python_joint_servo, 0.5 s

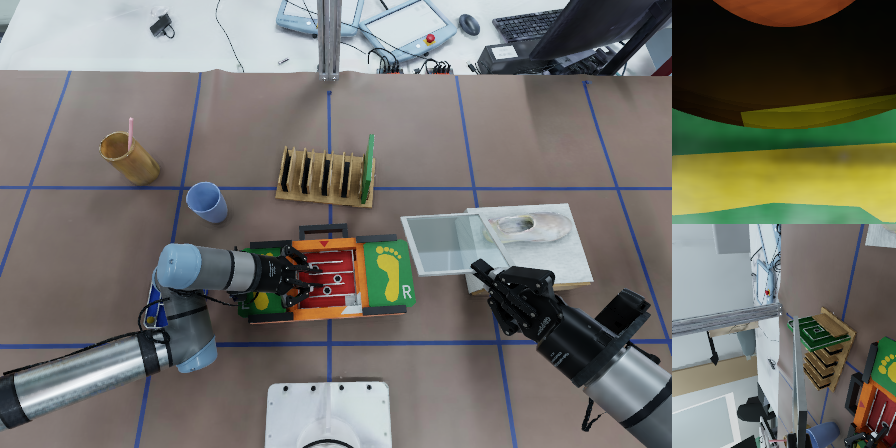R joints -9 -106 134 -18 31 129, 298 -229 337, 75 53 -39, -45 -2 -89, 6. L joints -23 -119 -77 -171 -108 -184, 343 25 57, 4 -76 -64, 100 6 -1, 29. Camera 191 -3 820, 35 -2 -94, -2 -100 2
right.servo_j([-0.157, -1.858, 2.344, -0.308, 0.544, 2.249])
right.gripper.move(0.006)
left.servo_j([-0.397, -2.075, -1.339, -2.978, -1.889, -3.214])
left.gripper.move(0.029)

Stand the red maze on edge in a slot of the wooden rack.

right.gripper.move(0.000)
left.servo_j([-0.406, -2.057, -1.399, -2.936, -1.898, -3.215])
left.gripper.move(0.000)
